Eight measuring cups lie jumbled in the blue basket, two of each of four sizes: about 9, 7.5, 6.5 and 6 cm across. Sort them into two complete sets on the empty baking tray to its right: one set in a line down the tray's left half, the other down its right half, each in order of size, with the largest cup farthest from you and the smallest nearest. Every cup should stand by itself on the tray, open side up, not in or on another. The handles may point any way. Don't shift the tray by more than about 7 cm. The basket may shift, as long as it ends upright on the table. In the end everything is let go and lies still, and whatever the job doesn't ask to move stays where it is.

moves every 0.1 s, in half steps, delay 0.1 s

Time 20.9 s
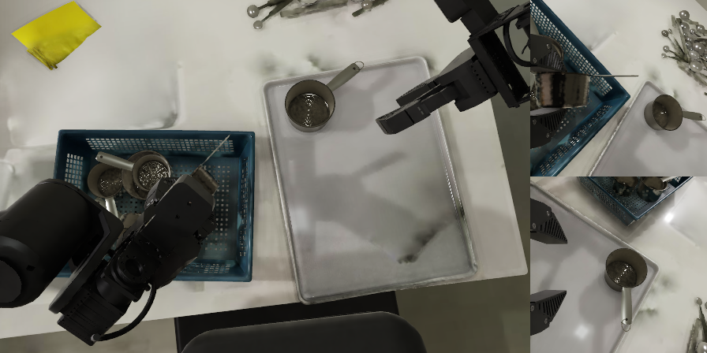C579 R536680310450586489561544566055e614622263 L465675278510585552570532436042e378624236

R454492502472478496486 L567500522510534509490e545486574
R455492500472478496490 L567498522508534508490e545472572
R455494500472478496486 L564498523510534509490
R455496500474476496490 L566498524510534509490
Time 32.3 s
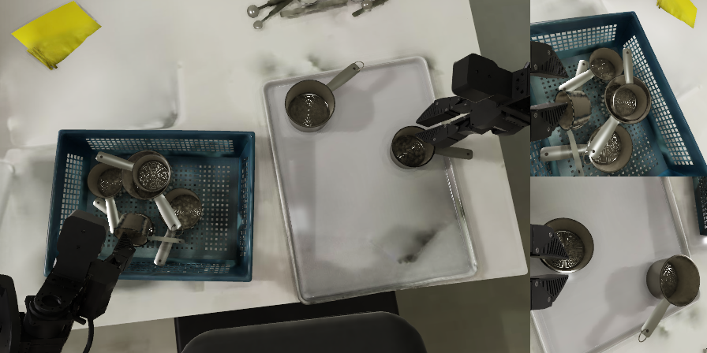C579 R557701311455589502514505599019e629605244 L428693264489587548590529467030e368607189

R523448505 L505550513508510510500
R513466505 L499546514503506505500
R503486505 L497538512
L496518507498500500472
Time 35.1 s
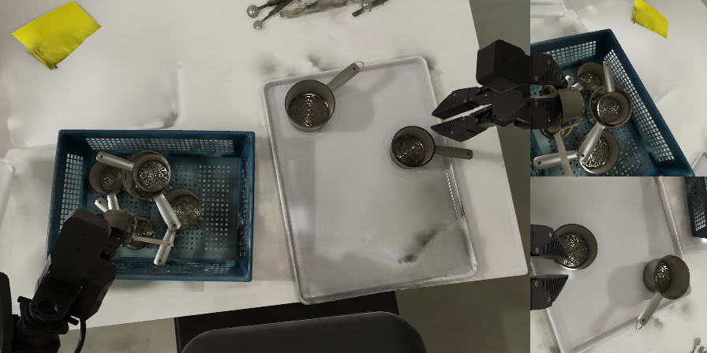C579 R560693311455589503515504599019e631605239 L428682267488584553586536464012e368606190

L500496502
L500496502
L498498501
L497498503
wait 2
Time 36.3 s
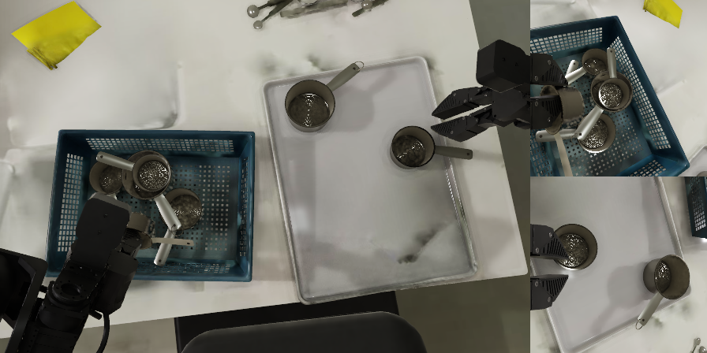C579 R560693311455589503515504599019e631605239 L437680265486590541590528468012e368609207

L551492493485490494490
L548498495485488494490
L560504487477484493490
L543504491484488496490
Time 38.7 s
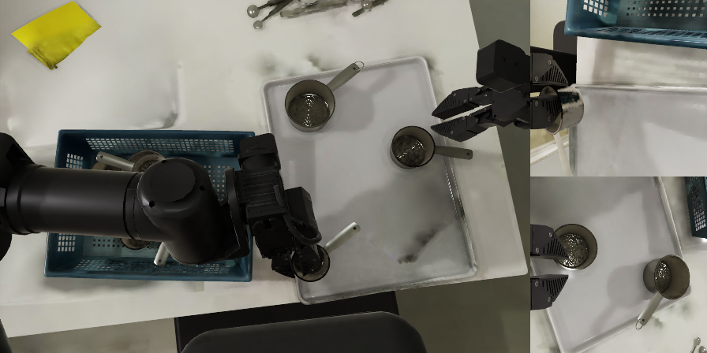C579 R560693311455589503515504599019e631605239 L504691251515590459597494522012e407634262

L552512487481486494490
L543526489483488494490
L543538491485488494490
L540540489485490494490
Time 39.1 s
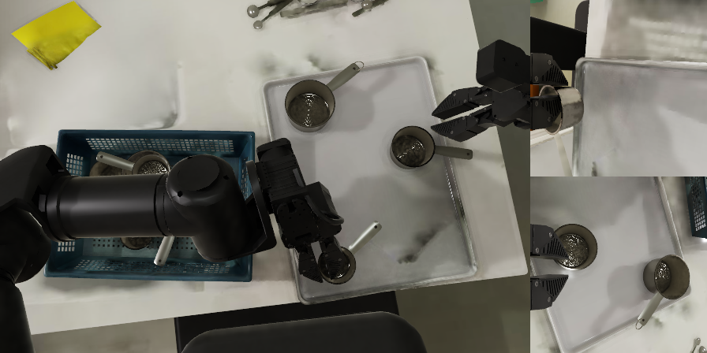C579 R560693311455589503515504599019e631605239 L514694249522584451595493531012e413644260

L523538491490494498490e518542477
L508536494e510536476
L505528495
L504522499
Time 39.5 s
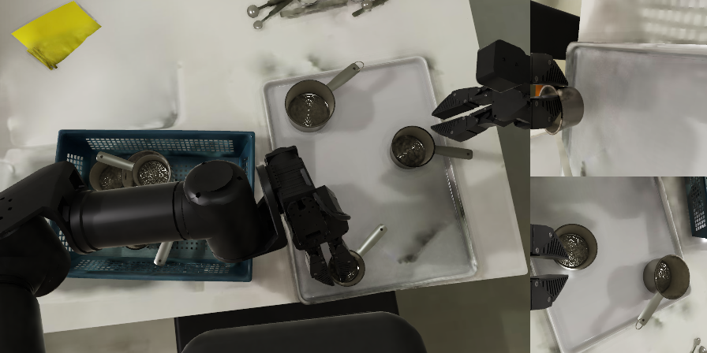C579 R560693311455589503515504599019e631605239 L519703248526580447593493536012e417651256

L502520499
L501516496
L501510496
L503510497e503514488
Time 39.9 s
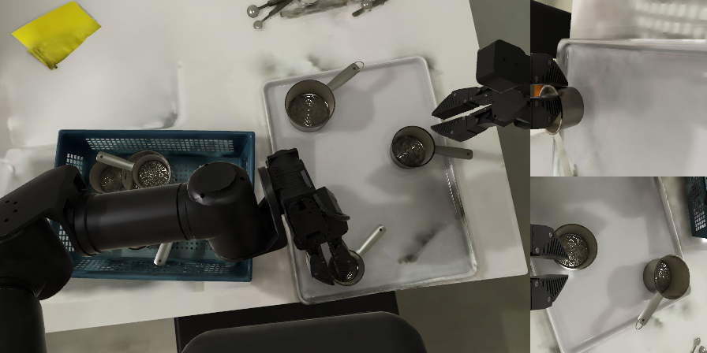C579 R560693311455589503515504599019e631605239 L519706248527580447593493536012e417653255

L503510497e503514488
L503510497
L500510500
L500508500
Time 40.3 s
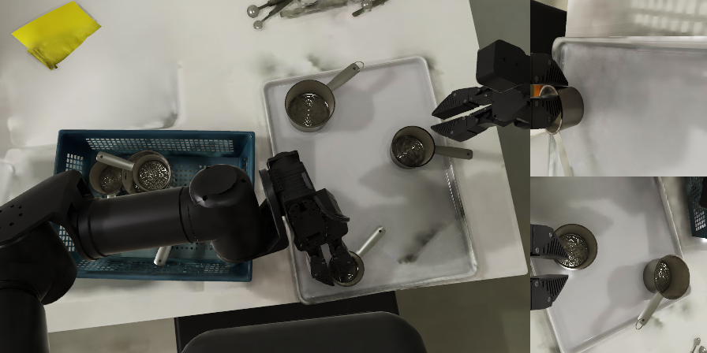C579 R560693311455589503515504599019e631605239 L519709248527580446593493536012e418654254

L500504498498500500515
L500502498498500500515
L500500498500500500513
L500500498500500500506
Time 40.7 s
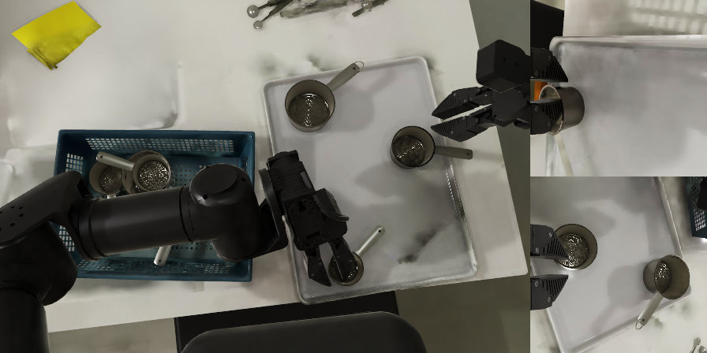C579 R560693311455589503515504599019e631605239 L519709248527580446593494536023e418655254

hold
hold
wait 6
L493472515
L485444531
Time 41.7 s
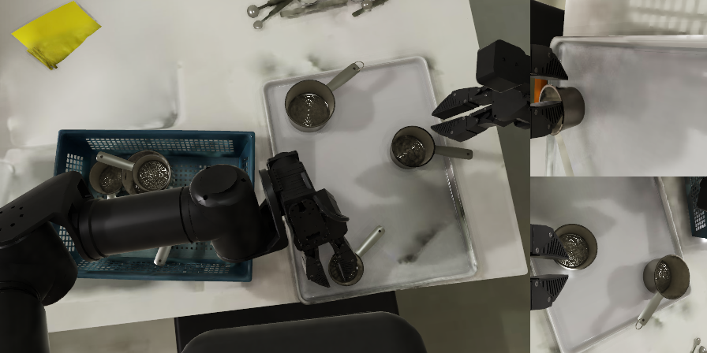C579 R560693311455589503515504599019e631605239 L519709247526580445593494536026e417654254

L464426549512500503500
L448424549521502507500
L438446537526506510500
L436472530530506511500
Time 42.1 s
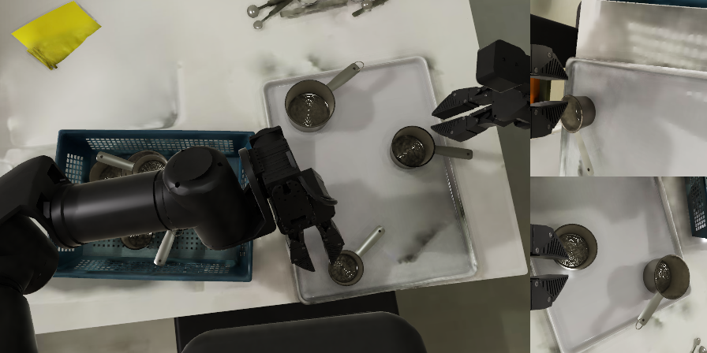C579 R560693311455589503515504599019e631605239 L511696255523585452594494534026e412647257

L448488519522504509500
L446488518522504511500
L437488523526506512500e457438507
L448488519522506509500
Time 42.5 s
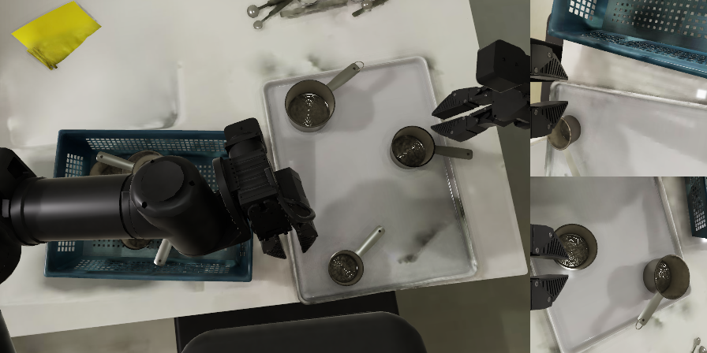C579 R560693311455589503515504599019e631605239 L499692259515593468595495530026e404638258

L446490520522506511500
L435488522526506512500
L448488519522504509500e466444496
L449488517522504511500e468442495
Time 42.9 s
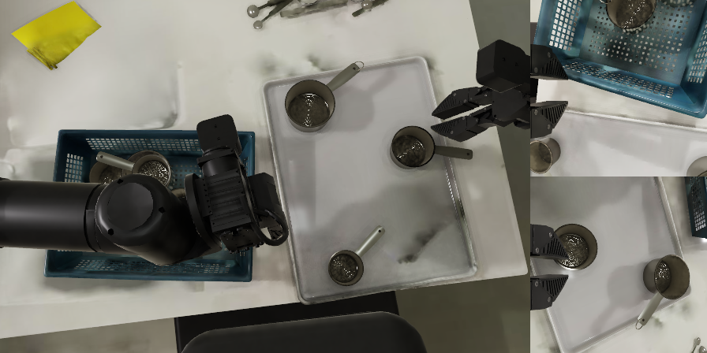C579 R560693311455589503515504599019e631605239 L488690264507598484597497526026e397629257

L435486522528506513500
L447490517520504511500
L450490513518504510500
L446488518522504509500e470448481
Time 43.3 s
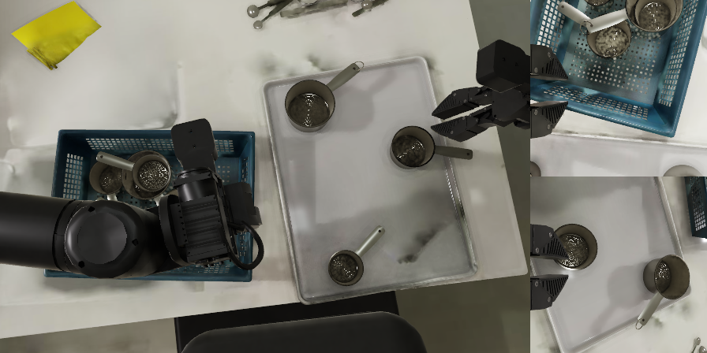C579 R560693311455589503515504599019e631605239 L477688268499600500597501523026e390621255

L447490517521504509500e472448481
L467492511513504507500
L478506507507502506500
L479512510507502504500
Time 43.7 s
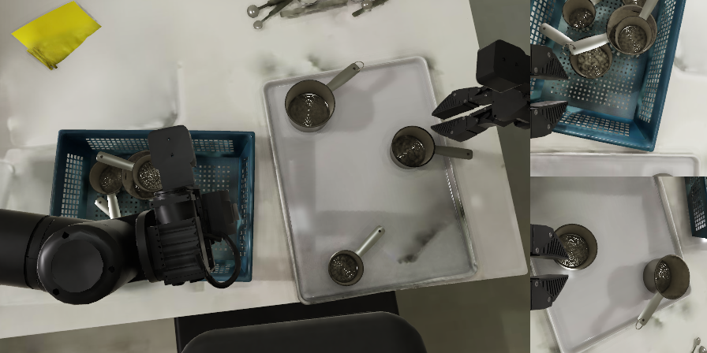C579 R560693311455589503515504599019e631605239 L469687271494599512598503520026e386613251

L478516507507502504500e494468499
L482512506505500503500e499460504
L482508508505500505500
L488506507
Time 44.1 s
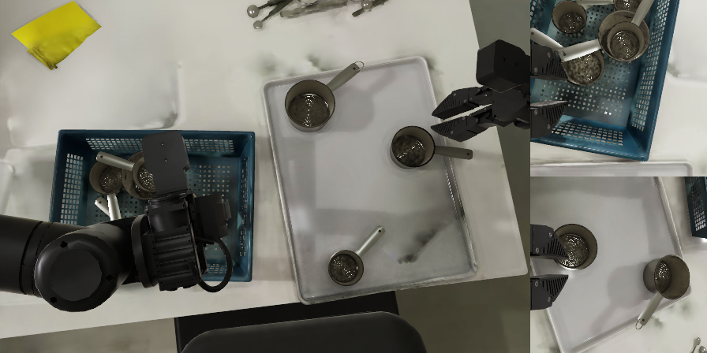C579 R560693311455589503515504599019e631605239 L466690272492598517598504520026e385609251

L490506506504500501500
L490506508e505468505
L489506504503500503500e508462510
L486502507505502505500
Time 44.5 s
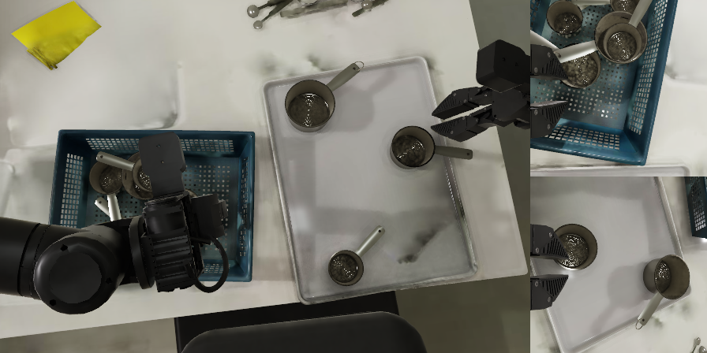C579 R560693311455589503515504599019e631605239 L464691273492598519598504520026e385607251

L493504503
hold
Le503484503
Le503484503
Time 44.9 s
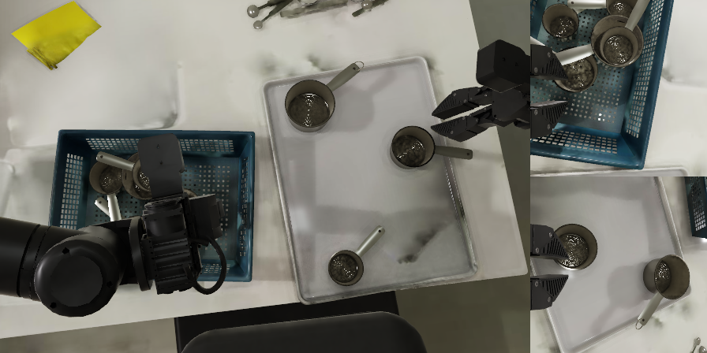C579 R560693311455589503515504599019e631605239 L463692274491597520598505519026e385604252

L498498501
hold
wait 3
L496528507499500498500
L493558515
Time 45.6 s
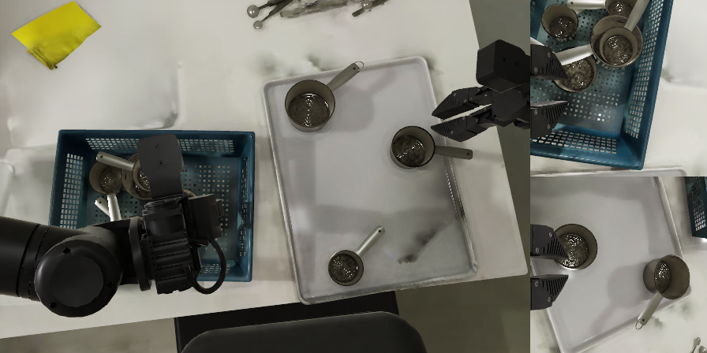C579 R560693311455589503515504599019e631605239 L463692274491597521598505519026e386603252

L488554509496498499500
L491552504
L494556509
L491552504
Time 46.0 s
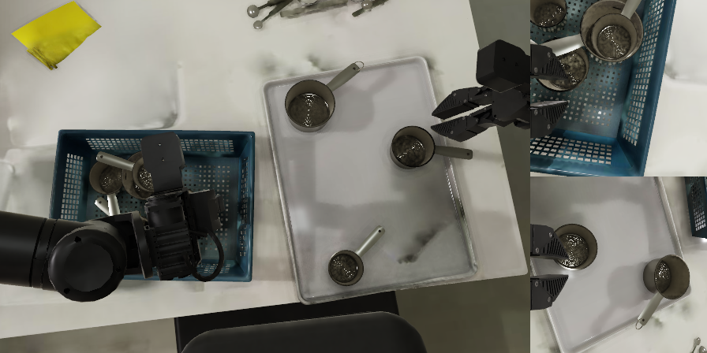C579 R560693311455589503515504599019e631605239 L462703277493598520598503519026e386607252

L493538504
L498520501500500500473
L498508500500500500473
L500502498500500500482e503492505
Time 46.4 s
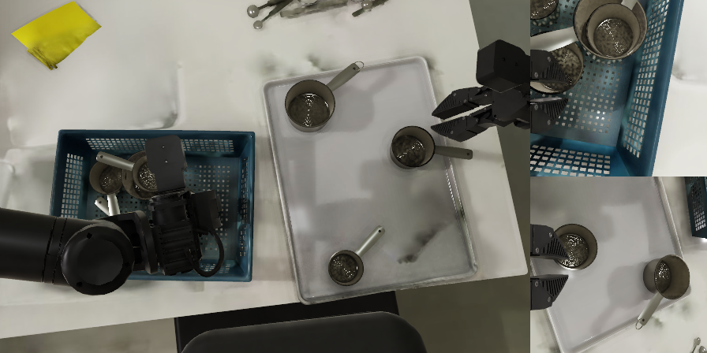C579 R560693311455589503515504599019e631605239 L461709278492598520598504519012e387610253

L500500500500500500494e503492505
L498502500500500500494
L498502500500500500494
L517500498
